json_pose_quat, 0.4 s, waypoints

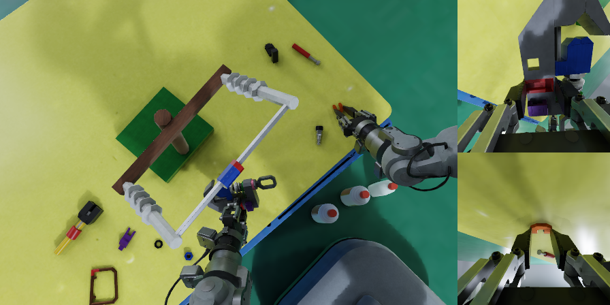R 478 -356 12, 65 -27 -71, 38 92 -1, 27. L 474 39 94, 36 -61 -71, 74 -28 61, 34. Camera 463 91 957, 14 -13 -98, -67 -74 0
{"right": {"position": [0.478, -0.356, 0.012], "rotation": [0.372, 0.181, 0.907, -0.077], "gripper": 0.027}, "left": {"position": [0.474, 0.039, 0.094], "rotation": [0.382, 0.799, 0.465, 0.001], "gripper": 0.034}}

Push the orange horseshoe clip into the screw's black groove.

{"right": {"position": [0.477, -0.354, 0.025], "rotation": [0.375, 0.180, 0.906, -0.074], "gripper": 0.020}, "left": {"position": [0.470, 0.034, 0.096], "rotation": [0.379, 0.800, 0.465, 0.025], "gripper": 0.000}}
